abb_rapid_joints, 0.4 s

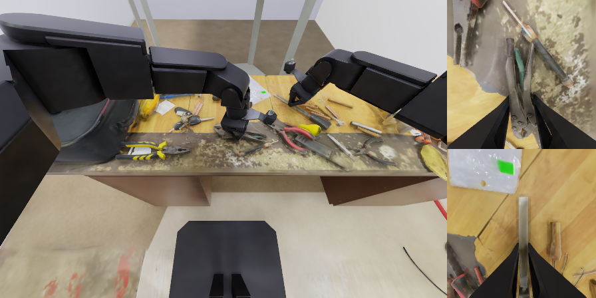R joints -64 41 74 -75 -70 8 68, 651 -237 17, 20 16 -97, 65 -76 0, 15. L joints 78 -13 -101 82 68 -38 -62, 514 -28 16, -5 -14 -99, -94 34 0, 39. Torso joints 60. Base. Camera 220 25 418, 50 -1 -87, 0 -100 0
T_ROB_R: MoveAbsJ [-63.7,41.3,74.2,-75.1,-70.5,8.3,68.1], vmax, fine, tool0;
T_ROB_R: g_MoveTo 14.6;
T_ROB_L: MoveAbsJ [78.2,-13.4,-100.7,81.7,68.3,-37.9,-62.5], vmax, fine, tool0;
T_ROB_L: g_MoveTo 38.7;
Set_torso [60.0];
Set_base [0.0,0.0,0.0];

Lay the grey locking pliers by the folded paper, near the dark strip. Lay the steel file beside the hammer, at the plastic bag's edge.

T_ROB_R: MoveAbsJ [-64.0,41.3,73.9,-75.7,-71.6,7.8,70.8], vmax, fine, tool0;
T_ROB_R: g_MoveTo 0.0;
T_ROB_L: MoveAbsJ [79.0,-13.9,-101.0,82.4,70.4,-38.2,-63.9], vmax, fine, tool0;
T_ROB_L: g_MoveTo 0.0;
